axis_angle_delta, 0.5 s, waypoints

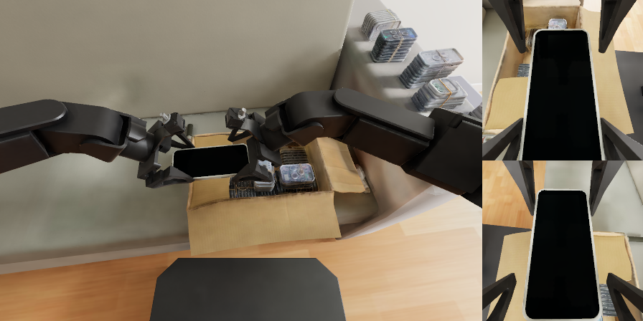R 456 35 249, -7 72 -69, 99 11 1, 99. L 446 135 244, 7 -69 -72, -99 -10 0, 79. Base. Camera 216 24 644, 51 0 -86, 0 -100 0

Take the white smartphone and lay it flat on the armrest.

right position: -0.1 0.6 -0.6; rotation: 0.38 0.76 0.53 0.2; gripper: 10.0
left position: 0.0 0.0 0.0; rotation: 0.28 0.23 -0.93 0.1; gripper: 3.8
